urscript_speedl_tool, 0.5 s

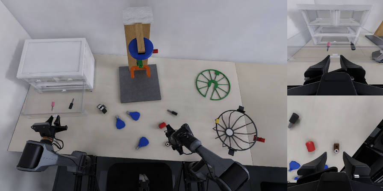R 177 1013 136, -2 100 2, 41 3 -91, 48. L -476 978 253, -6 39 92, 100 0 6, 29. Camera 1088, 2 93 37, 100 -2 0

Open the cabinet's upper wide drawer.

speedl(in_tool([-0.001, 0.000, 0.000, -0.01, -0.01, 0.01]), a=5) # right
rq_move(132) # right
speedl(in_tool([0.000, 0.001, -0.001, 0.00, 0.01, 0.01]), a=5) # left
rq_move(142) # left
